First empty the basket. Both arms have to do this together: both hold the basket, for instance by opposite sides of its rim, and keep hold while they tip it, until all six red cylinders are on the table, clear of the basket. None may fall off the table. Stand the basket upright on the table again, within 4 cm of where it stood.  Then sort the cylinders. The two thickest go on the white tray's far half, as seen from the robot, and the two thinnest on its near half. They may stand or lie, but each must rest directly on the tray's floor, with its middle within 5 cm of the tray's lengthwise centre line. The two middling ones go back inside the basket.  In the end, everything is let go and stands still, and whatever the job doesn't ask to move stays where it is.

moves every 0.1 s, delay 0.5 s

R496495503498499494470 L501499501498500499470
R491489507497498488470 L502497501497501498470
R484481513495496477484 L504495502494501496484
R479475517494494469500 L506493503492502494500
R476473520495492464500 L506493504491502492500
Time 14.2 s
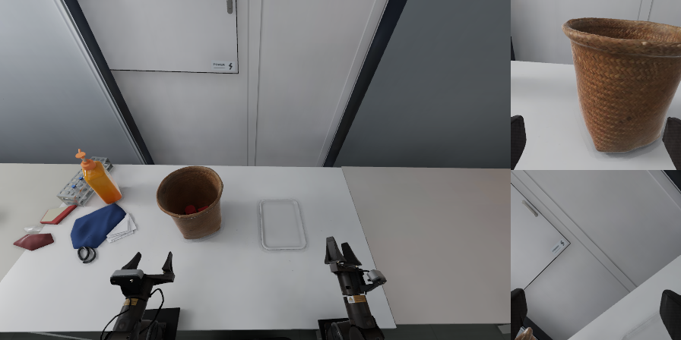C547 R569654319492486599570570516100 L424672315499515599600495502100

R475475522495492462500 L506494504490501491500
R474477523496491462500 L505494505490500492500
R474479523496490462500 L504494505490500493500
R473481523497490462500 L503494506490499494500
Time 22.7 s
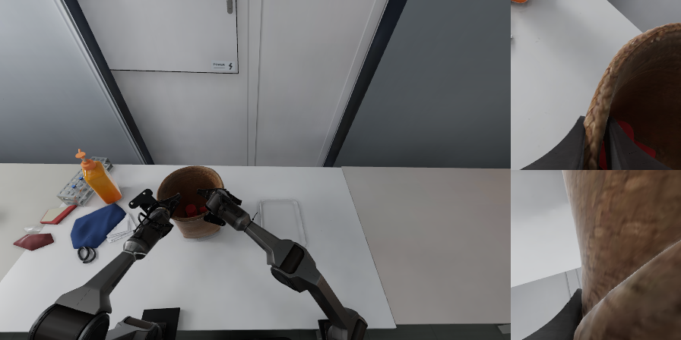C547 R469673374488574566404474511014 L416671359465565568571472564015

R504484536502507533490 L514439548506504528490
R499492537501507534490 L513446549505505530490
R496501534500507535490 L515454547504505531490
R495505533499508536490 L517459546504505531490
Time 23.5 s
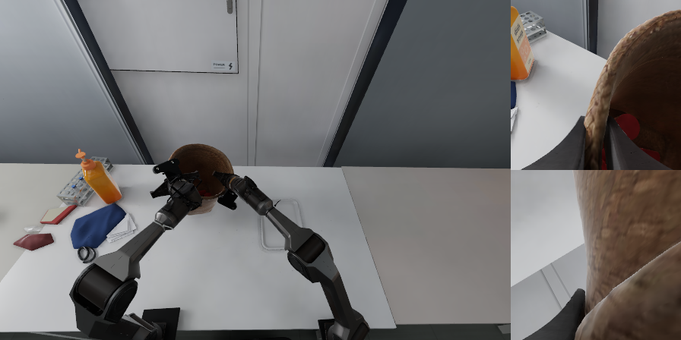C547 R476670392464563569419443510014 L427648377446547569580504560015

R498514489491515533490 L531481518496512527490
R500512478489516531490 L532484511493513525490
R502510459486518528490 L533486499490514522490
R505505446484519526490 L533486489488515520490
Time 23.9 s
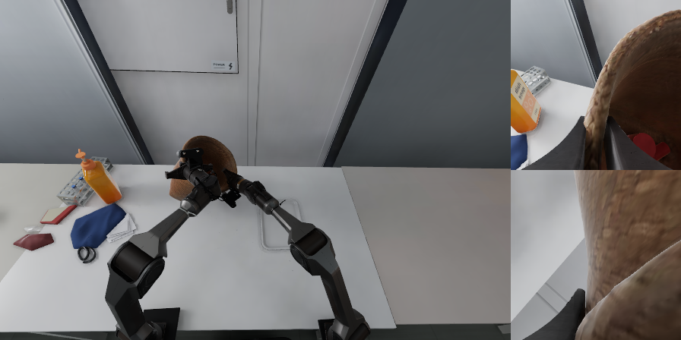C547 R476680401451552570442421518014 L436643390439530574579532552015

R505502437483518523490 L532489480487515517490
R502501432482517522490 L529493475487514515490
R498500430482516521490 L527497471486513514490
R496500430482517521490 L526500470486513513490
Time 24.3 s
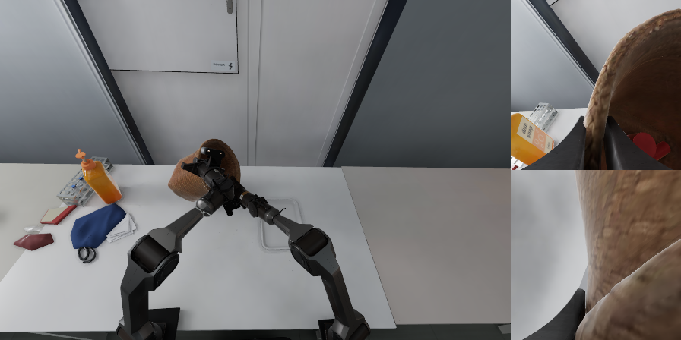C547 R477692396449545573470411534014 L448644395444522580573559535015

R492499430482518522490 L525503470485514515490
R488498430482519524490 L525505469485514516490
R484497435483520525490 L524507470487515517490
R482496440484520525490 L522508472488515517490
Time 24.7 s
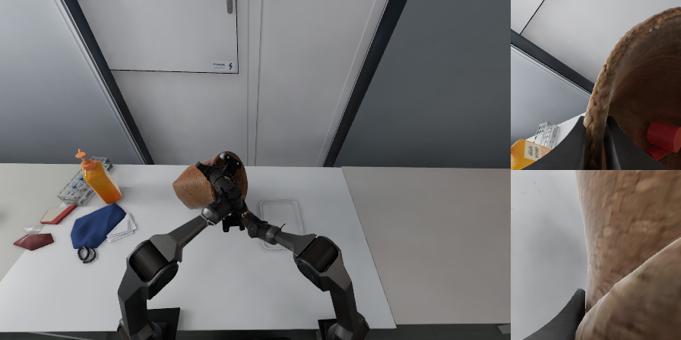C547 R481697375456551574494416554014 L461646388456529585564576508015

R481495452487519524490 L518507476491513515490
R482494461490518522490 L516506480493512513490
R484492472493515520490 L512504484496510510490
R485492478495514519490 L510503487498508509490
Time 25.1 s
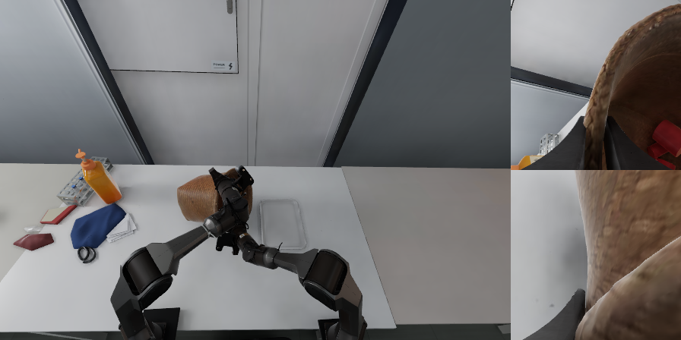C547 R481701353462558572518429568014 L473652378466540585550585480015

R486492485497513517490 L507501491499506508490
R487491489498513517490 L506499493500506507490
R488489492499512517490 L506497495501505507490
R488488493499511517490 L505496496502505506490
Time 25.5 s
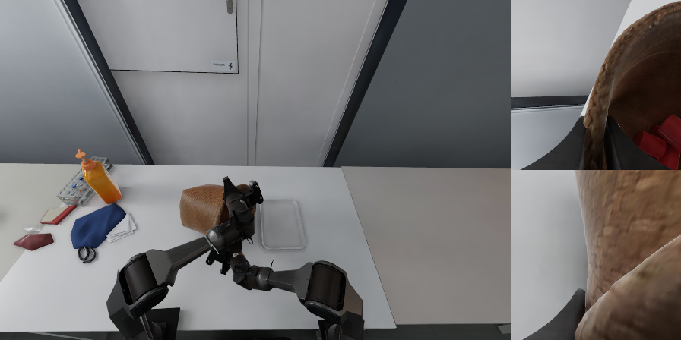C547 R477703337465562571540442571013 L481657368474546585530588462015

R488486495499511517490 L505495497502505506490
R488486496499511517490 L505495497502504506490
R488485497500511517490 L505494498503504506490
R489485497500512517490 L505493498503504506490
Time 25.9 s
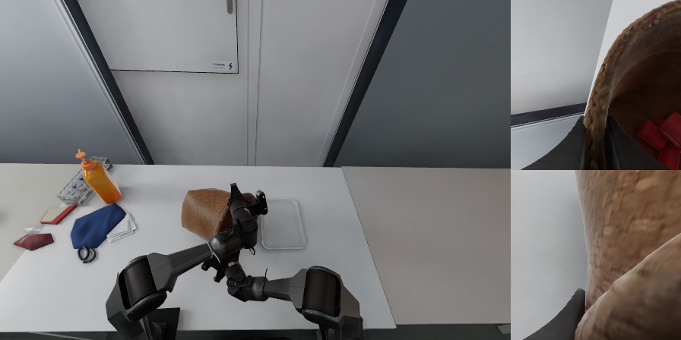C547 R475705331467561572551448568013 L486660364478547585518588456015

R490485498500512517490 L505494498503504506490
R490485498500511517490 L506494498503504506490
R491485499500511517490 L506495498504503506490
R491486499500511517490 L506495499504503506490
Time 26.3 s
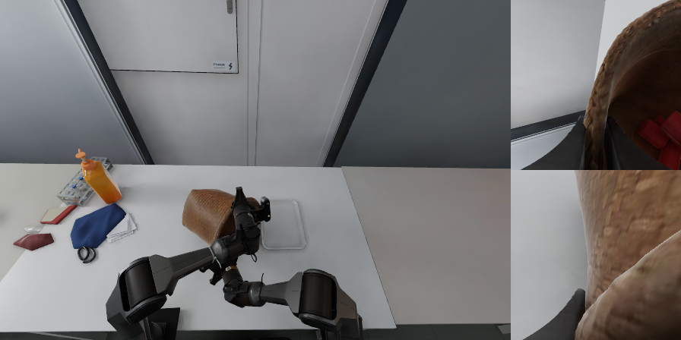C547 R473705329467559574559452565013 L489662361481547586509588454015

R491486500500511517490 L505495500504503506490
R491486500500510517490 L505496500504503507490
R492485500500510517490 L505496500504502507490
R493485500501510518490 L506496500504502507490
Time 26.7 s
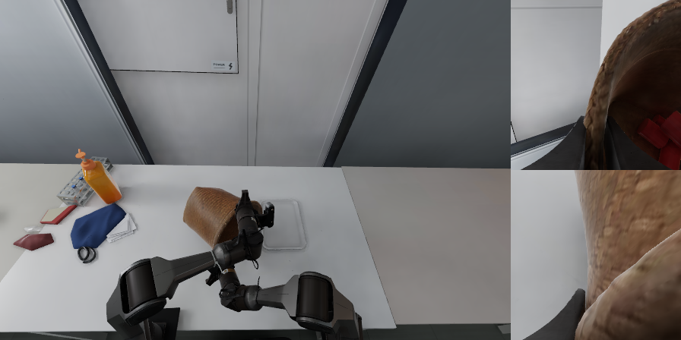C547 R471704328469556576566456560013 L493662359484545588499589454015

R493485501501510518490 L505496501504502507490
R493484502501510518490 L504496502504502506490
R493483504501509518490 L504495503504502506490
R493483505502509518490 L505495504504501506490
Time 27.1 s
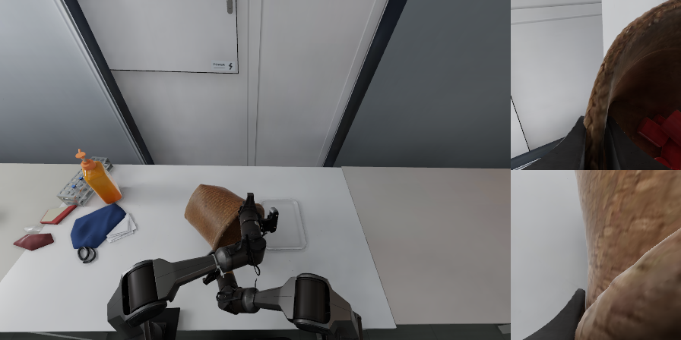C547 R470703328470553579573459555013 L496662357488543589491589455015

R494483506502509518490 L506495505505501507490
R495482507502509518490 L506495506505501507490
R496482509502509518490 L506494507505501506490
R496481511503509518490 L506493509505501506490
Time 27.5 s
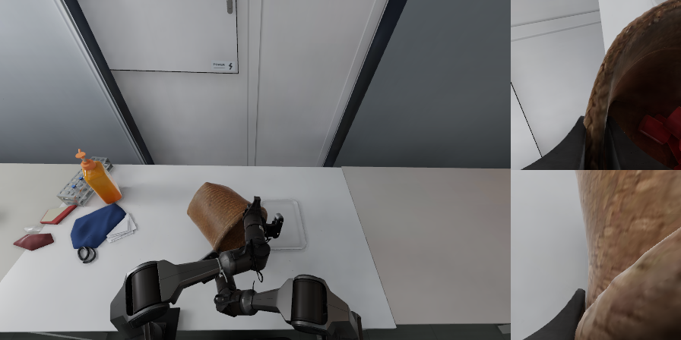C547 R470702329472551581579464550013 L500663355490542590482588457015

R497479515504509518490 L507491511507501506490
R498479518505508518490 L508489513508501506490
R500474524508507518490 L508483519510500506490
R500469530509507518490 L507477523512500506490
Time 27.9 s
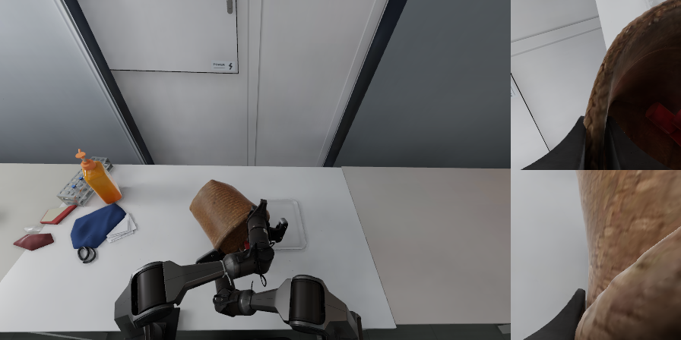C547 R470701330473548583584469545013 L504664354493540591472587459015

R498464533510505517490 L503471528513498505490
R496462534510503516490 L499467532513497503490
R495470523507502514490 L496475525509496501490
R494479511504501512490 L493483517506496500490
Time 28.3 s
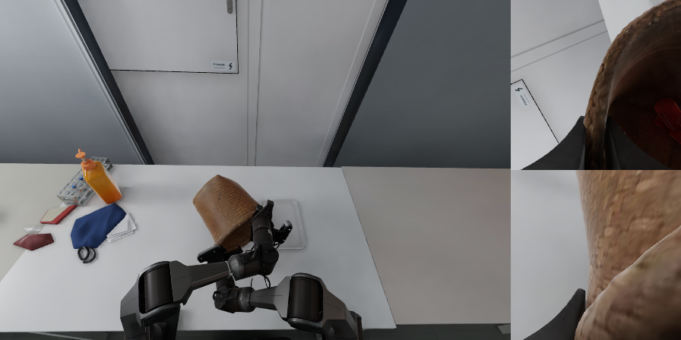C547 R470698334474543586588475540013 L509663355495536593463586464015

R494485502502501511490 L492489511504496499490
R494488500501501511490 L492491510504496498490
R495488500501501511490 L492491510504496498490
R495488499501501511490 L492491510504496498490
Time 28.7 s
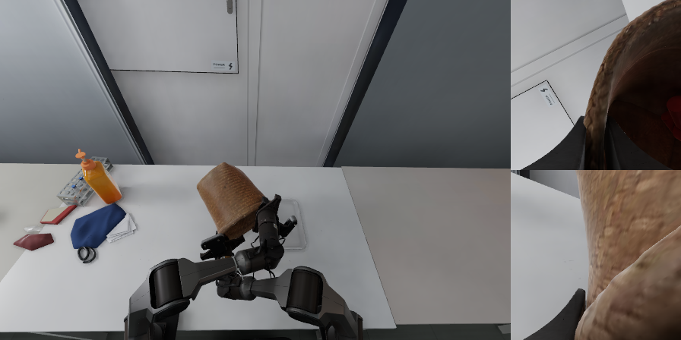C547 R471691345474532591591477534013 L513657361496527596456586474015

R496490499500501510490 L492492509503496497490
R497492498499502509490 L494494507502497497490
R498493498499502509490 L494495507502497496490
R498494497499502509490 L495495507502497496490
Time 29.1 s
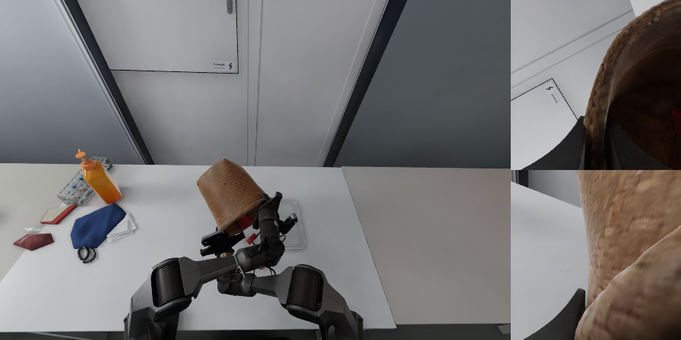C547 R471690347473530591591478534013 L513656362495525597455586475015

R498495497499502509490 L495496507502497496490
R498495497499502509490 L495496506501497496490
R498495497498502509490 L495496506501498496490
R498495497498502508490 L495496506501498496490
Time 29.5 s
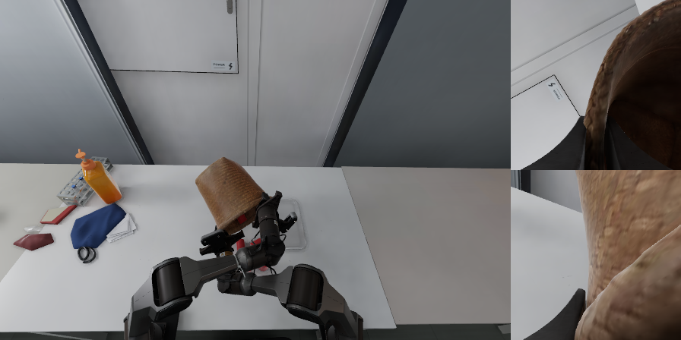C547 R470688347472529592591478535013 L512655363494524597454586476015

R498495497498502508490 L495497506501498496490
R498496497498502508490 L495497506501498496490
R498496497498502508490 L495497506501498496490
R498496497498502508490 L495497506501498496490
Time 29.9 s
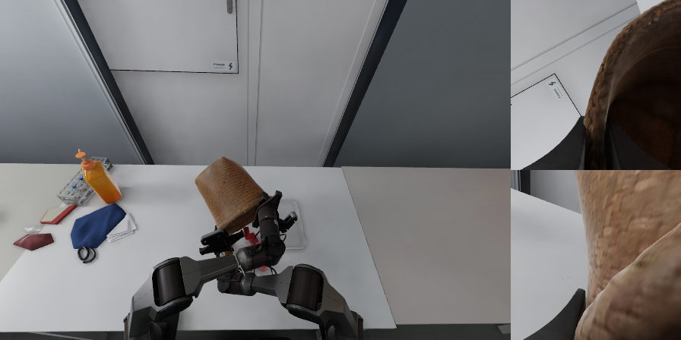C547 R470688348472528592591479534013 L512655363493523597454586476015

R498496497498502508490 L495497506501498496490
R498496497498502508490 L495497506501498496490
R497489507501500507490 L492487515504496495490
R495482517504499506490 L488477524507495494490
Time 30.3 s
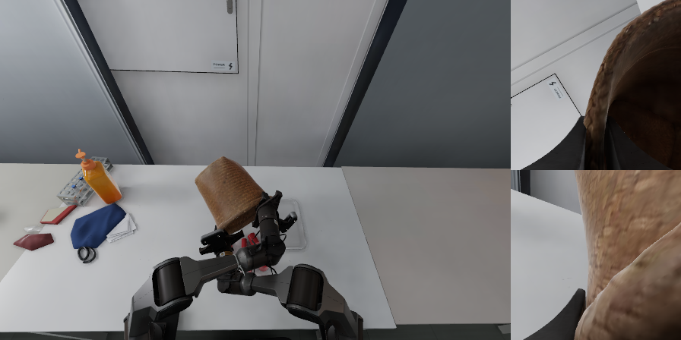C547 R470688348472528592592479534013 L512655363493523597454586476015

R495481532506496499490 L478465539510492487490
R495484541508493492490 L468460549511490480490
R498495545507491485490 L461463554510489473490
R501504546506490481490 L458469554510489469490
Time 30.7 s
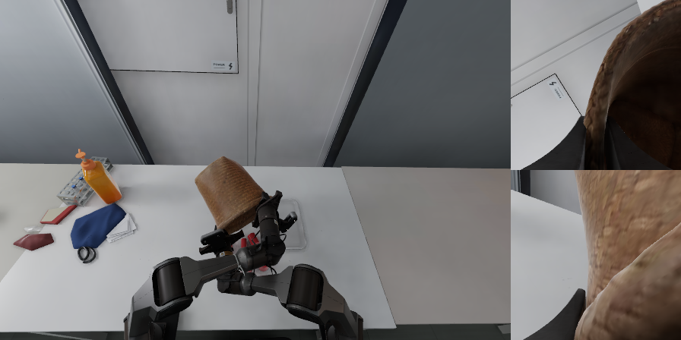C547 R470688348472528592592479534013 L512654363493523597454586477015

R503507543506490480490 L456475550510489468490
R504508541505490480490 L455479546510489468490
R503506538506489480490 L453482540511488468490
R503505537506488480490 L451483536511488468490
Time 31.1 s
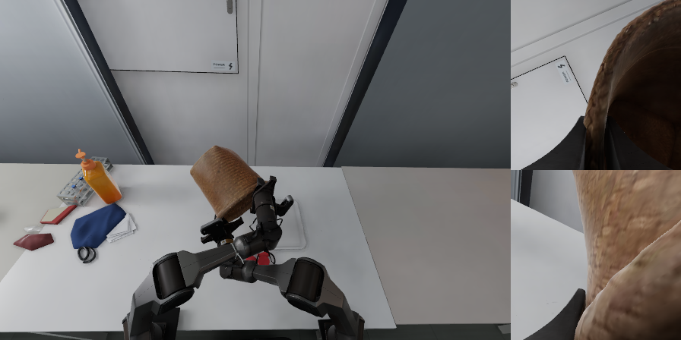C547 R469683359469522592587466537013 L506644374488515598465592482015

R502502535506487480490 L449486531512487469490
R501500534506487481490 L450488527513486469490
R501498532506487481490 L449490522513486470490
R500496530506486481490 L450492518514486470490
